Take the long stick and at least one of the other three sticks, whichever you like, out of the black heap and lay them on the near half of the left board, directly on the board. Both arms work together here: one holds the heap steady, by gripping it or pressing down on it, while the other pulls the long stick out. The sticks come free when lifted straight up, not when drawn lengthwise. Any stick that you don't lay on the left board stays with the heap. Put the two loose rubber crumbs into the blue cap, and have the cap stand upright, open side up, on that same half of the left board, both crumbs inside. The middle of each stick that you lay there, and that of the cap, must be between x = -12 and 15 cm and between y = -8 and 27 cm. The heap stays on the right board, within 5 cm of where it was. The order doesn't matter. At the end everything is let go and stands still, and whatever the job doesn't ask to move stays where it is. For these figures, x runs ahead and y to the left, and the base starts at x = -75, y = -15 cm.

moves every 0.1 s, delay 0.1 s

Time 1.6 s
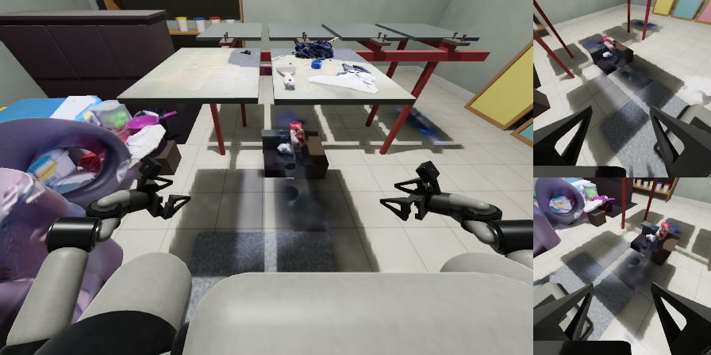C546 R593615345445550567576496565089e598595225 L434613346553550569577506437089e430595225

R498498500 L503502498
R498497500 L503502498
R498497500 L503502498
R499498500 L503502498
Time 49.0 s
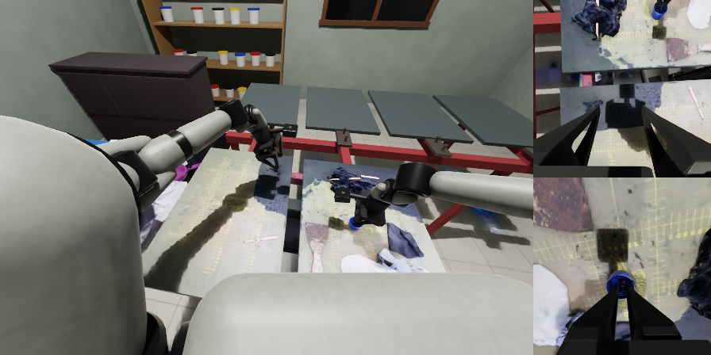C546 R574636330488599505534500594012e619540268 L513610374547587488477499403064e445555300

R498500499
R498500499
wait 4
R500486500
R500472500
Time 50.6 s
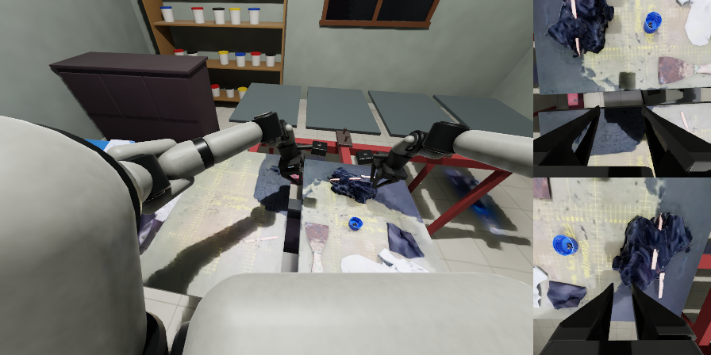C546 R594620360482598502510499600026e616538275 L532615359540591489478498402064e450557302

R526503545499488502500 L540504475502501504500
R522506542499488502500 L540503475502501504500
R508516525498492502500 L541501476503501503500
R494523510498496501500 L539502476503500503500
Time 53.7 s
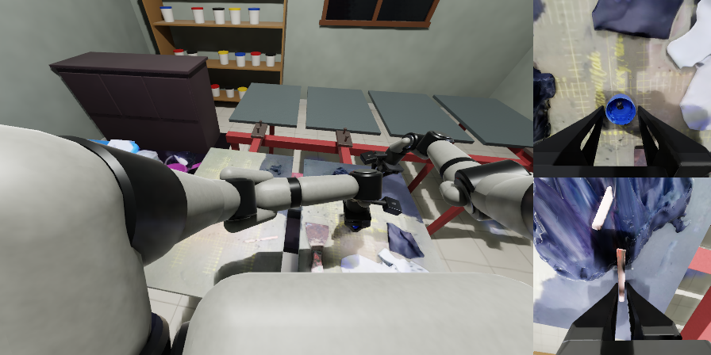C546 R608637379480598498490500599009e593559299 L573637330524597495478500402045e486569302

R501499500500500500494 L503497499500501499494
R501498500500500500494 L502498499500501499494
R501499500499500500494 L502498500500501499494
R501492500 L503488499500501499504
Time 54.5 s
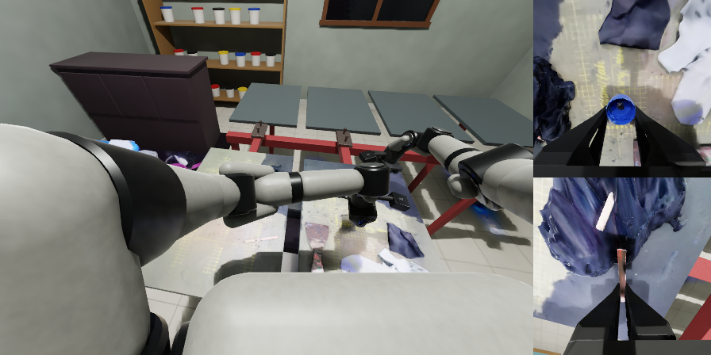C546 R606633378479598494487503599006e592551301 L575630329525597496476502403039e486567304

R504469504 L498493500
R501473503 L497499499
R497477503 L497499498
R497486503 L498498498
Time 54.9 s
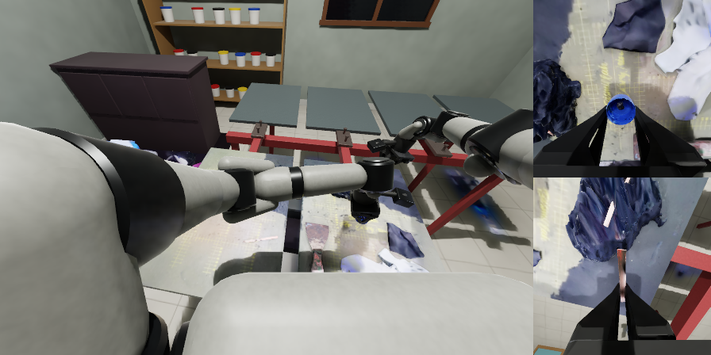C546 R608622378481598496489501599006e589540303 L575627330525597496476502403039e486565304

R498494502 L498498498
R498499500 L499497499
R498500500 L500498500
R498500500 L500499500
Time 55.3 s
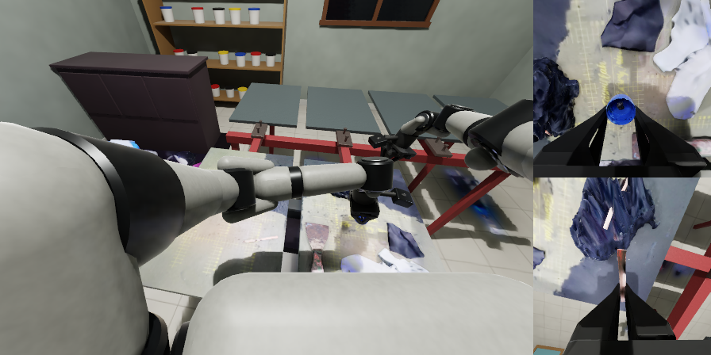C546 R608619379481598497489500599006e588537304 L575627329525597495476501403039e486565304

R498500500
hold
hold
hold
hold
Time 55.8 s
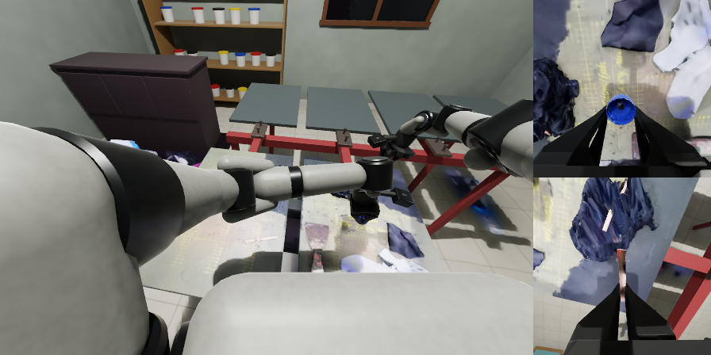C546 R607619380480598498489500599006e588538304 L575627329525597495476501403039e485565304

hold
L485499501
L471499502
L456501505
L450502506
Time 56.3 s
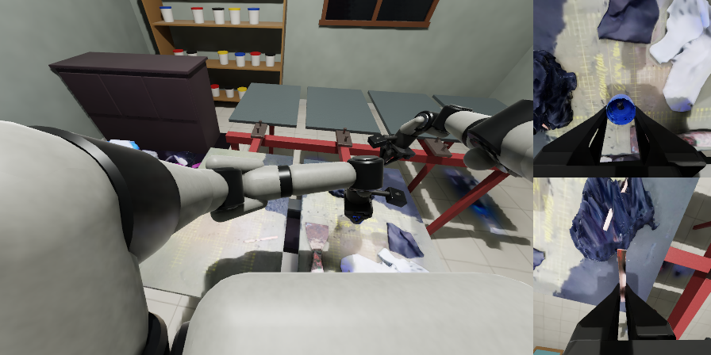C546 R608619380480598498489500599006e588538304 L568626329526596494476501403039e478564305

L449501506
L450501506
L450501505
L450500504
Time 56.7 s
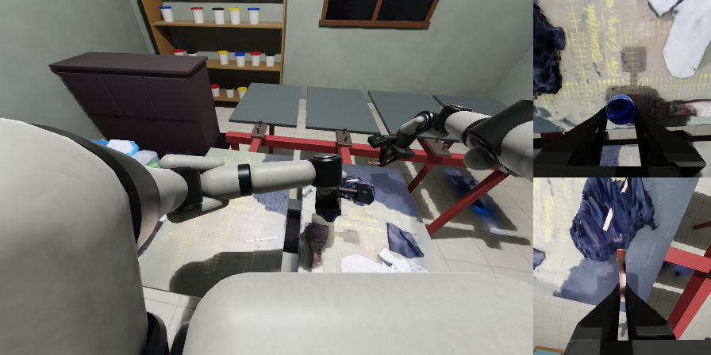C546 R608619380480598498489500599006e588538304 L548627331525597495477501403039e460562302

L450500504
L451500504
L450500504
L450500503
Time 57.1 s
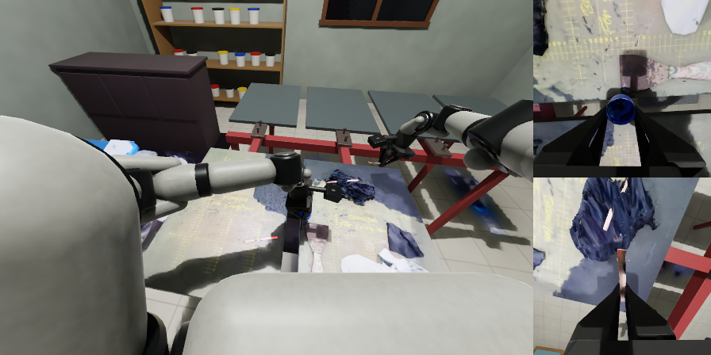C546 R608619380480598498489500599006e588538304 L529627333525597495477501403039e443558297

L450500503
L451500503
L451500503
L451500502
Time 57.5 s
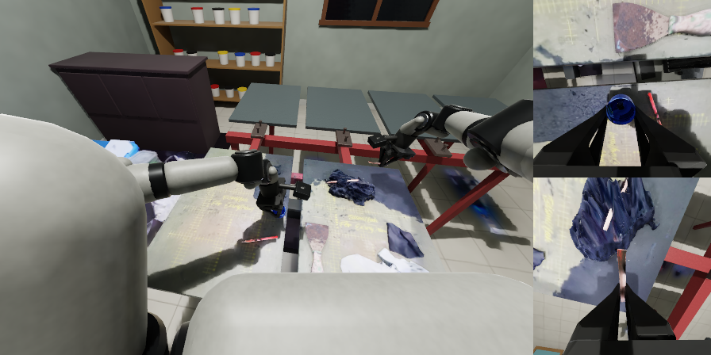C546 R608619380480598498489500599006e588538304 L509626335525597495477501403039e430551288

L451501501
L451501500
L452502499
L451502500
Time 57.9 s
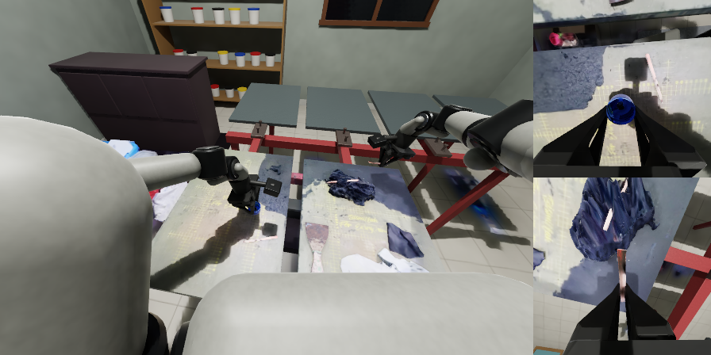C546 R608619380480598498489500599006e588538304 L490625337525597496476502403039e421543278

L450503501
L448504501
L449504500
L450503500
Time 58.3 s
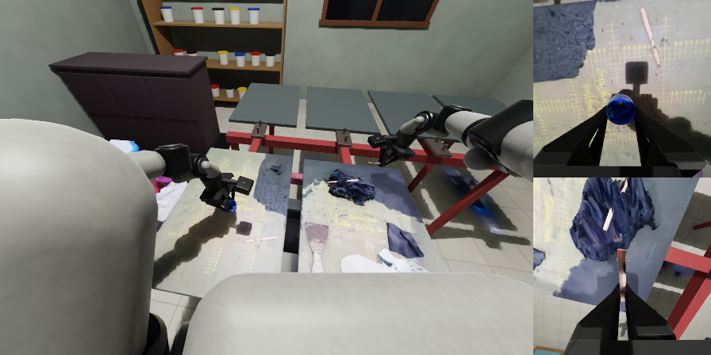C546 R608619380480598498489500599006e588538304 L470625338525597496476502403039e416537271

L450504500
L450505500
L455514499
L460522498
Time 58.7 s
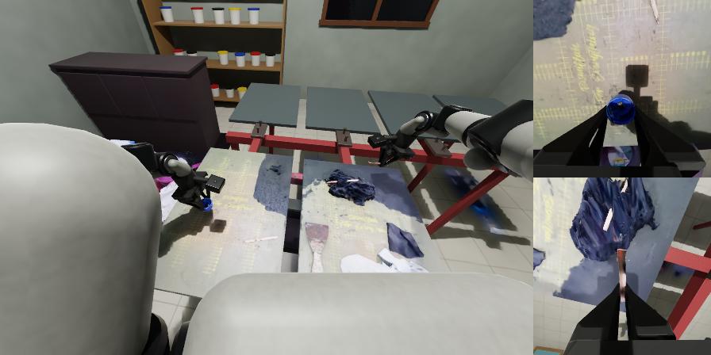C546 R608619380480598498489500599006e588538304 L451626340524597496476502403039e414534267

L478528496
L494529496
L506518499501501498523
L505507500501501498523
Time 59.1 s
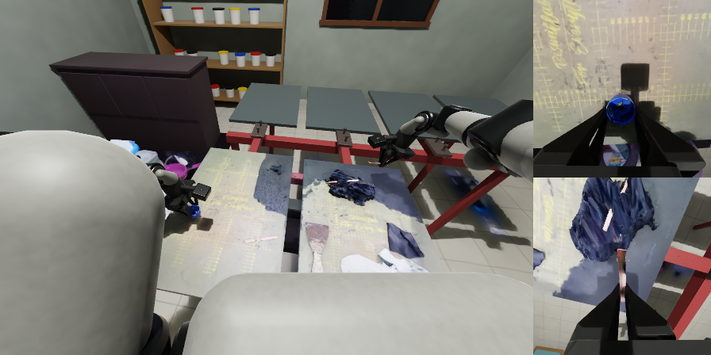C546 R608619380480598498489500599006e588538304 L442635339524597494477499403043e414537267

L500501501501501500515
hold
hold
L499502499
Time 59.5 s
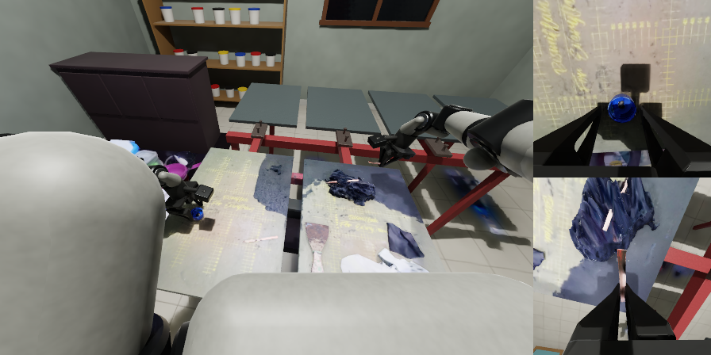C546 R608619380480598498489500599006e588538304 L443636339525597494477500403060e414539267

hold
hold
hold
hold
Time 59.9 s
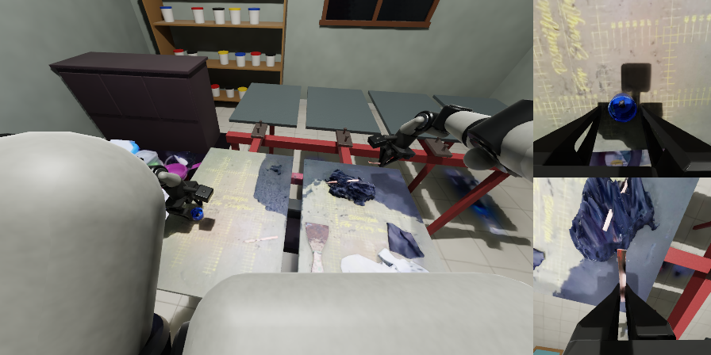C546 R608619380480598498489500599006e588538304 L443636339525597494476501403060e414539267

hold
R499499501e499499500
R495498506501501499494e499500501
R489496513502501498494e497500501
R482492522504501498494e497501502
R475489527505501498494e496501502
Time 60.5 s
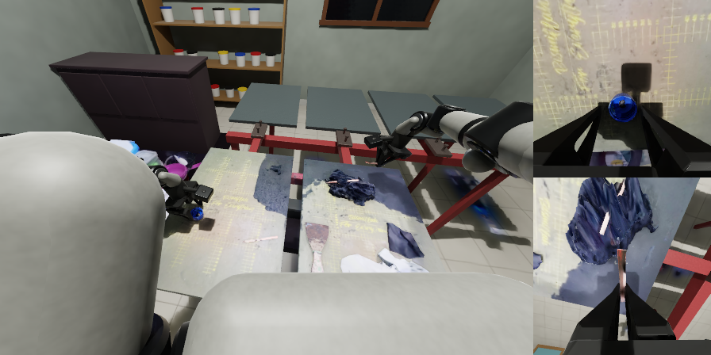C546 R605619382482598498489500599006e587538304 L443636339525597495476501403060e414539267

R466490529505501498494e494502502
R458490530506501498494e493502503
R450490530506500498494e492503503
R442491526506500499494e492503503
